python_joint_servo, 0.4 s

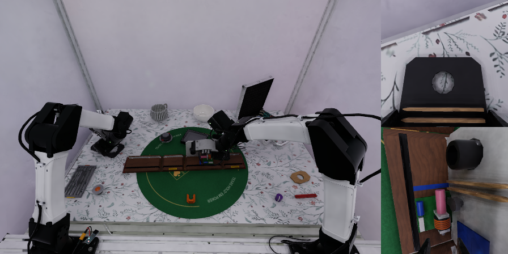R joints 43 113 81 -31 2 -52, 351 -85 64, 36 27 -89, 93 2 38, 28. L joints -11 124 79 -33 -44 -73, 439 434 15, 28 65 -71, 92 -39 1, 89. Camera -167 -1 655, 76 2 -65, 2 -100 0
right.servo_j([0.746, 1.977, 1.408, -0.538, 0.040, -0.903])
right.gripper.move(0.028)
left.servo_j([-0.197, 2.171, 1.380, -0.572, -0.760, -1.271])
left.gripper.move(0.089)

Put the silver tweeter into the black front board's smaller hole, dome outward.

right.servo_j([0.737, 1.943, 1.363, -0.443, -0.120, -0.994])
right.gripper.move(0.022)
left.servo_j([-0.201, 2.103, 1.418, -0.670, -0.744, -1.256])
left.gripper.move(0.077)
